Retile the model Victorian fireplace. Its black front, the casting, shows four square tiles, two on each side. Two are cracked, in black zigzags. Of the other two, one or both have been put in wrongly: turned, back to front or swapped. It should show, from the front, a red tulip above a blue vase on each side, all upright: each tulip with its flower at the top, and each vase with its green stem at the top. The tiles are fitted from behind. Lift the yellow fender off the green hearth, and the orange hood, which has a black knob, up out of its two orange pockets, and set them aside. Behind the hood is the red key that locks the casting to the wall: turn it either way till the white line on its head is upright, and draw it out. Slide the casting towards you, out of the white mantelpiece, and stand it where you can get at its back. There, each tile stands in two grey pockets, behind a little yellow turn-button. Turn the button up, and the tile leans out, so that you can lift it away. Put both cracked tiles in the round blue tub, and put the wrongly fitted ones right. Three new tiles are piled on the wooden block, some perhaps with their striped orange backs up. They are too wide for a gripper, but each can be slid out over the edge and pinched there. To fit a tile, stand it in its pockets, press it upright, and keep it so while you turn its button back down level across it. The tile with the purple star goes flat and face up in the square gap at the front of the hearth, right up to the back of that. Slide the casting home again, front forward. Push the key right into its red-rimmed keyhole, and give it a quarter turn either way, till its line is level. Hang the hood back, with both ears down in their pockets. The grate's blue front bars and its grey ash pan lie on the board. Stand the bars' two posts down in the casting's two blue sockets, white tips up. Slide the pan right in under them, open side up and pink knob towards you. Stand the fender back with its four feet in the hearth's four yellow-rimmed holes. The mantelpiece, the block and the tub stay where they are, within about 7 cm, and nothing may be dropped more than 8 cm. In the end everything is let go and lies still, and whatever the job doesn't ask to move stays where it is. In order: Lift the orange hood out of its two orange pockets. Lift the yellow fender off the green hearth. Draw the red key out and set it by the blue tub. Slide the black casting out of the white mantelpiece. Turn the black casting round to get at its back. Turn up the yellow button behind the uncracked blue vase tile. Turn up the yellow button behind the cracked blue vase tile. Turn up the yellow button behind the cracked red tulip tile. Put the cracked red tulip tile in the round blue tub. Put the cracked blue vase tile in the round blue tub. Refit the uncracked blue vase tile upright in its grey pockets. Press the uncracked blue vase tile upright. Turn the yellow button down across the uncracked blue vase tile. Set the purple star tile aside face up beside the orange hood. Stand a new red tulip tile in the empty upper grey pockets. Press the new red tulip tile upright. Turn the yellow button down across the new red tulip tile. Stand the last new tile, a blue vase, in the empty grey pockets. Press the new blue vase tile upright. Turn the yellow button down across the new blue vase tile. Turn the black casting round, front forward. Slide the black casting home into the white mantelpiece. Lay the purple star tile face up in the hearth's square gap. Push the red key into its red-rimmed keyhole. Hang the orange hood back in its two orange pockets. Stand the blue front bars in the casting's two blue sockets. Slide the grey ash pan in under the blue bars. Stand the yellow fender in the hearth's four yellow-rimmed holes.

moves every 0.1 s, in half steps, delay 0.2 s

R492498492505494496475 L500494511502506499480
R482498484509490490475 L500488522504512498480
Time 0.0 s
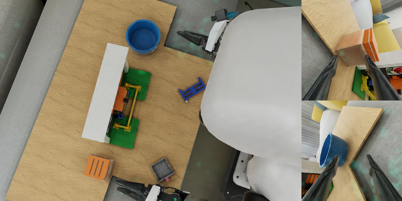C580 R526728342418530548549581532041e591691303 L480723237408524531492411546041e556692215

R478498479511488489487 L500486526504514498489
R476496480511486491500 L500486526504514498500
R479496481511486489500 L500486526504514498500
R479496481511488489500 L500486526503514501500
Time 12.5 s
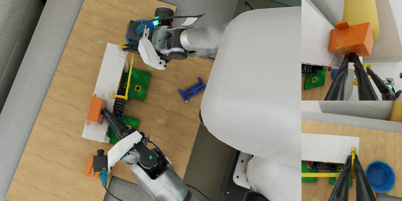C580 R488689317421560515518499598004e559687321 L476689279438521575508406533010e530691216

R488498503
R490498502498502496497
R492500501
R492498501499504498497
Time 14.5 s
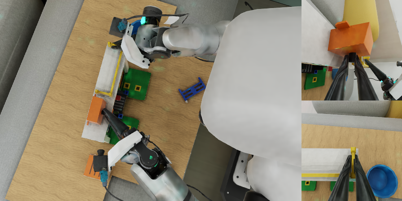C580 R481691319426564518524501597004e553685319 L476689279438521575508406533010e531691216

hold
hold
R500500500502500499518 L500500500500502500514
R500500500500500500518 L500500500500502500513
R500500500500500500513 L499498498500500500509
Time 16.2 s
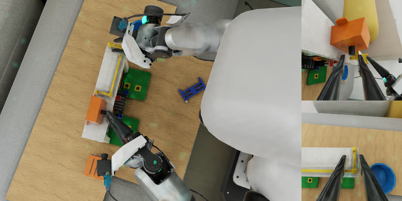C580 R482687318426565517523500597020e552684320 L479688277438520576510406533021e532691213

R505484481501488502500 L519508499478498520500
R508490477497490503500 L518508501479498522500
R511498476493492505500 L515510505479498522500
R513506475493496505500 L512510503481500521500
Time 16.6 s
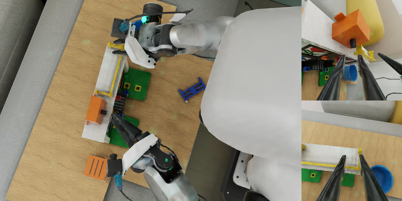C580 R483683315424564511514499599020e551683321 L482689276433521571522414546021e533690210

R513510475492498506500e515508500 L512512503482502523500
R513508475492500506500e517510499 L510514504480502526500
R514510477493500505500 L507514506482504523500
R511510476492500506500 L507514506482506523500
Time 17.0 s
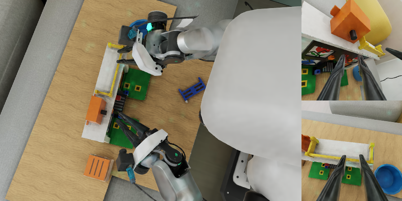C580 R486684310421562506511505599020e554685320 L485691276429520568535427558021e533690209

R512512477490500507500 L504516505482506525500e505502502
R512512477490500507500 L504518505482508525500e506504504
R510516478492502506500 L505520507483508522500
R508516479492504506500e523518466 L505520507484508524500
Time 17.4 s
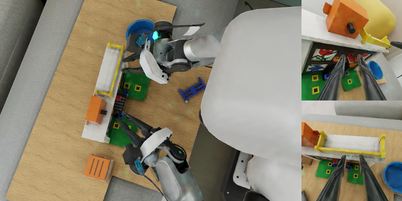C580 R488686305419558503511511599020e557688317 L485694277428515568550443565021e532689209

R506518478491504508500e523518462 L502520506482508525500
R505520481491504508500 L501520508482510525500
R504522483492504506500 L499520509484510524500
R501522482492504508500 L500520506484510524500
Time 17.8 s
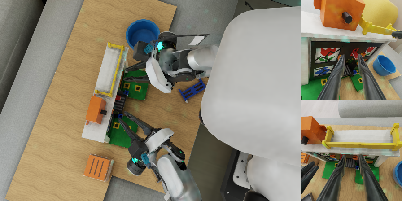C580 R489689301415553501513518597020e562691311 L486698278430511570562462568021e531689209

R499524483492504508500 L500520506483512522500
R500526485492506506500 L497522508483514522500
R498526486494506507500 L497522508485514521500
R496526486494506507500 L496522506486512519500
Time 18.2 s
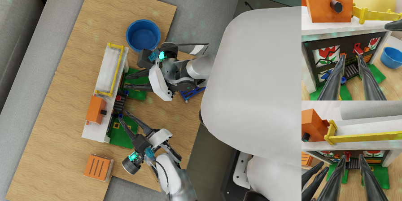C580 R489693297412548502515524596020e565692307 L486702280434508575573482566021e529688209

R499516492495504504500 L498512505491506510500
R500514494496502502500 L498510505493506509500
R497516493495504504500 L499514507492510512500
R496518491495504504500 L498514505493510509500
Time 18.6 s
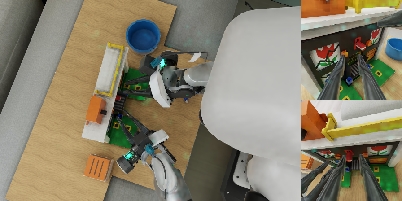C580 R488697296410544504517528594020e567693304 L485705281438507578578495563021e527688210

R499516492495502504500 L498512505493508509500
R499514492495502504500 L499512507493508509500
R498514494497504503500 L499512507495508509500
R498512494 L500510504494508507500
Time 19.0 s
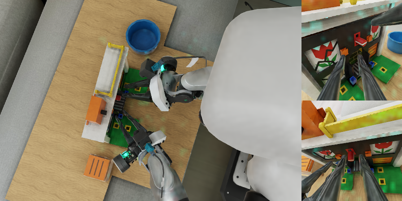C580 R487700294409540505519532593020e568693302 L484708281442507581582505557021e525687212

R500512494497502503500 L500508504494506507500
R500510494 L500508504494506507500
R498510496496502502500e497500508 L500508504496506506500
R498508496e496500510 L500508504496506506500
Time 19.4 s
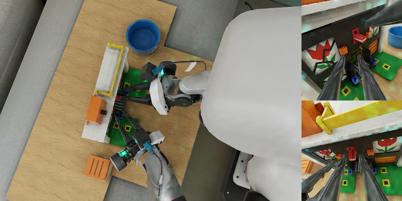C580 R487702293408538506520534592020e568693300 L484710282446507584584512553021e524687213

R497506499499502503500 L502508504495504504500
R499506498 L502506504497504503500
R499506498 L502504504
R498506496499502503500 L502504504499504503500
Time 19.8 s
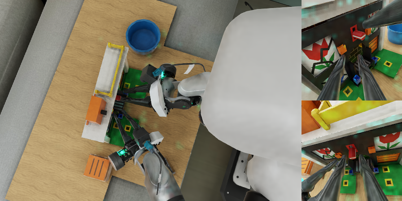C580 R487704292407537507521535591020e568693301 L483712283448507585585517551021e523687214

R498504496 L502506504497504503500
R501506497 L500506504497504503500
R499506498498502501500 L502504504497504503500
R499508498 L501504502497504503500
